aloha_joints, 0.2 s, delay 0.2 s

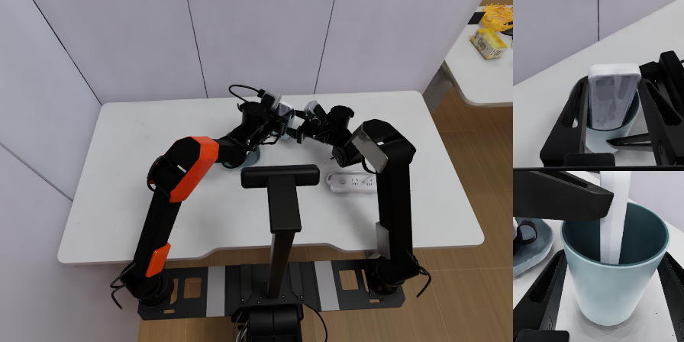R joints 16 127 -53 -68 39 -8, 467 -83 80, 56 82 -12, 83 -56 1, 69. L joints -44 125 -81 -36 4 1, 457 -72 140, 75 -61 -24, -63 -78 0, 41. Camera -174 31 833, 51 -1 -86, -4 -100 -1
[-0.774, 2.178, -1.421, -0.622, 0.075, 0.019, 0.44, 0.282, 2.220, -0.929, -1.183, 0.676, -0.142, 0.74]

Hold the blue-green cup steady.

[-0.773, 2.195, -1.391, -0.666, 0.079, 0.016, 0.28, 0.282, 2.220, -0.929, -1.183, 0.676, -0.142, 0.64]
